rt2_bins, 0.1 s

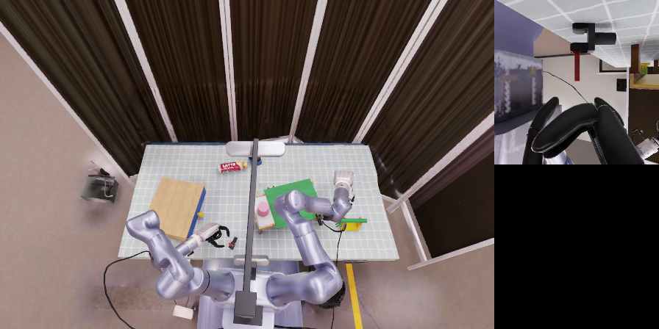R 437 -387 246, -1 26 -96, 98 -20 -7, 0, tips -23 96 98, -46 101 126, -43 80 79, -55 82 65, -70 76 55. L 213 121 105, -36 -88 -31, 92 -38 0, 45, tips 28 88 119, 51 121 139, 44 69 83, 55 73 67, 70 70 57. Camera -106 -2 1348, 51 3 -86, 4 -100 -1

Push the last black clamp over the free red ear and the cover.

0 129 126 126 125 126 141 255 128 128 128 128 128 128 128 128 128 128 128 128 128 128 128 128 128 128 128 128 128 146 128 128 128 128 128 128 128 128 128 128 128 128 128 128 128
